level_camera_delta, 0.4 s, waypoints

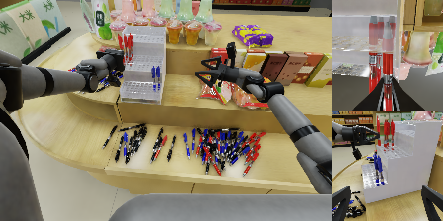R 136 339 558, -92 0 38, 38 1 92, 89. L -184 321 644, 27 9 96, -96 -1 27, 9. Base. Camera 663, 0 72 70, 100 0 0

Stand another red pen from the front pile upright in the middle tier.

R500499499500499501500 L500510501500499500491 B500500500
